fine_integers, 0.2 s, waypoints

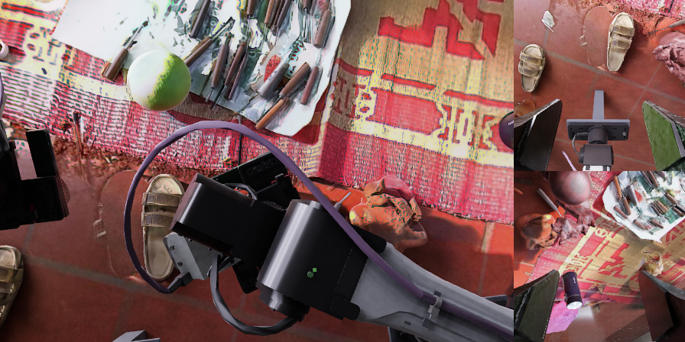R 231 -21 484, 26 14 -95, 91 28 29, 87. L 273 288 508, 39 0 -92, -1 -100 0, 86. Camera 179 11 1090, 15 -2 -99, -12 -99 0
23069,-2057,48393,17627,24041,4080,8700,27261,28844,50768,30761,-115,6257,8649

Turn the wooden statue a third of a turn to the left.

19767,-6018,49037,18236,25285,3216,8700,27263,28843,50768,30756,-110,6273,8700
